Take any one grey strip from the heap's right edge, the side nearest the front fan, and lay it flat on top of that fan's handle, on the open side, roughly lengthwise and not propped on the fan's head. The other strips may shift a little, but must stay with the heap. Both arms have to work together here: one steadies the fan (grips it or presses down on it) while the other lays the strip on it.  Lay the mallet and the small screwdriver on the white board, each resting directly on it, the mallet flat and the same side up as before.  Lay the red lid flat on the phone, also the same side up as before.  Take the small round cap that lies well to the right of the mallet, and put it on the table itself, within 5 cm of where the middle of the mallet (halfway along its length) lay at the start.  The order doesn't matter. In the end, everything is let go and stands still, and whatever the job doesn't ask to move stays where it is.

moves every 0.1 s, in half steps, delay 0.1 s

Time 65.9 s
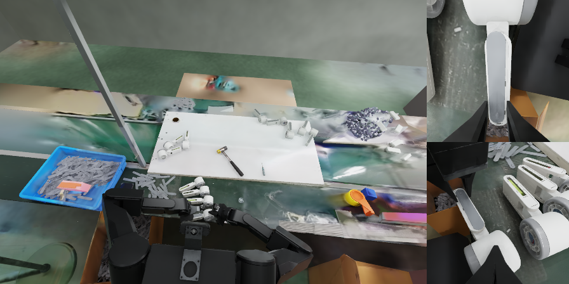C551 R495780348420552531537500593000e599739295 L468786343513599502516500401024e387716345

R499516498
R499516498
R497516499
R499516498 L500484500
R497516499 L500472500
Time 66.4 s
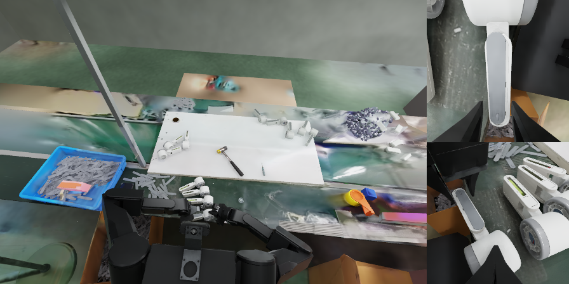C551 R495780348420552531536500593000e599739295 L468786343514599502516500401030e386715345

R500516500 L494450500500500500531
R499516498 L485434498500500500531
R499504498 L466428506505498496517
R497490499 L451436498
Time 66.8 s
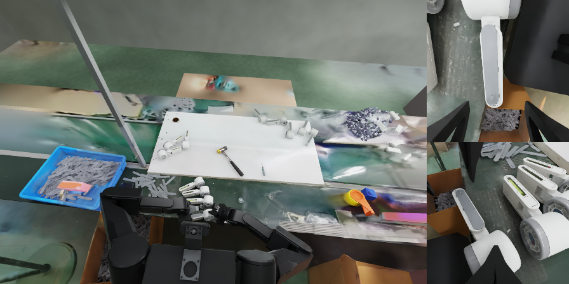C551 R495780348420552531536500593000e599739295 L466779341512599501515499401059e384712345

R506462494497500499540 L455454495e455444485
R512434492501498502540 L474464498e475452495
R537428484504498501540 L489480499
R565440486506500498530 L498492494
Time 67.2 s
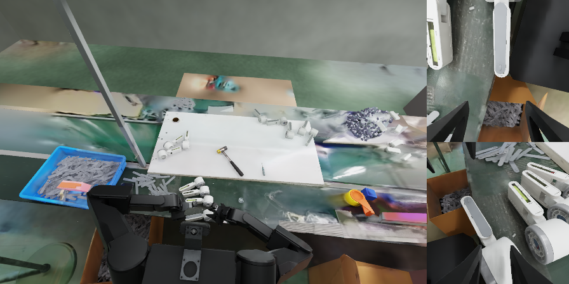C551 R493774346419552529535503593036e600738295 L459770342513599503516501401059e377703342

R576472487501502491517 L495498497
R561486494501504491507 L496496499
R534490496 L496496499e499482504
R530498497 L497498499e502484506
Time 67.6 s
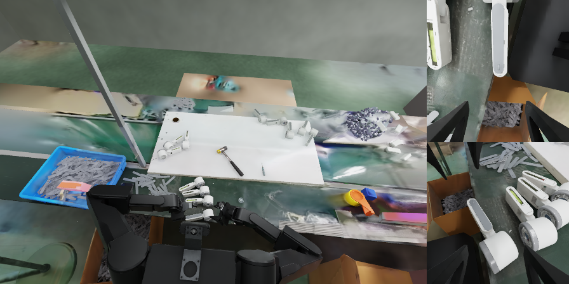C551 R500767344420551530535502593059e605732292 L459770341514599502516500401059e376703342

R529504499500502494500 L499494503
R529502499500502494500
R529504499500502494500
R529504499500502494500
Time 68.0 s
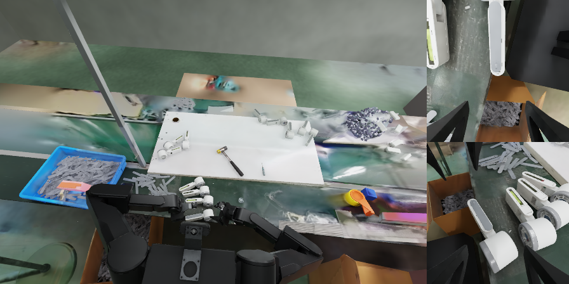C551 R501767344420552530535501594059e606732292 L459770341513599502516500401059e377701343

R519502500
R508500500
R504498499
R506500500
